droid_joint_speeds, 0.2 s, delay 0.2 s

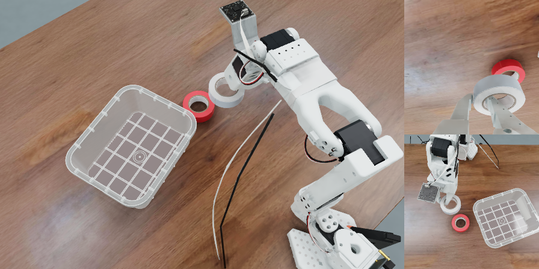R joints 13 -4 7 65 -88, 233 -63 87, 35 -8 -93, 23 97 0, 13. Camera 24 199 542, 35 -29 -89, -65 -76 0

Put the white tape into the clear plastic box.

[-0.95, 0.72, -0.85, 0.11, 0.02, 1.00]
